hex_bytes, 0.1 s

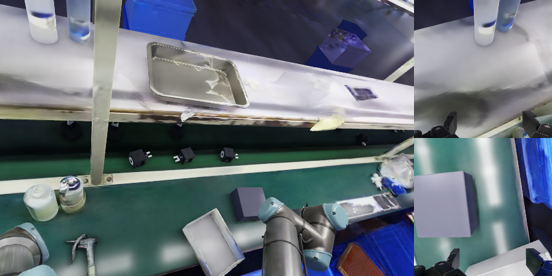R 555 785 284, -16 97 17, 9 19 -98, 87. L -344 386 405, 6 88 46, 100 -3 -9, 88. Camera 949, 30 74 60, 93 -38 0

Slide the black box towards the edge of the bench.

7FD71E8107BD85F9B8007800800800800800800000
